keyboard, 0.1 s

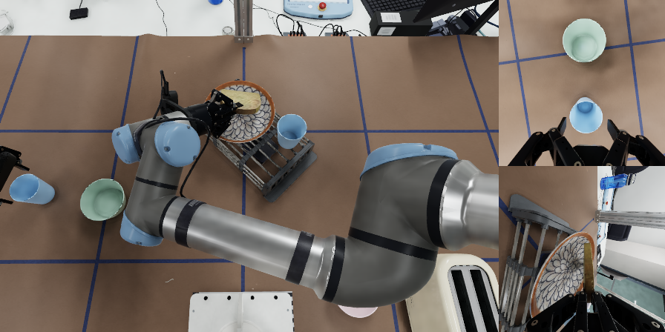R -28 633 399, 70 45 55, 13 -85 51, 10. L -598 689 197, 0 100 0, -17 0 -99, 88. Camera 791, 1 94 35, 100 -1 0

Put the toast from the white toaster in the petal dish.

R> z20 L> d1 f4
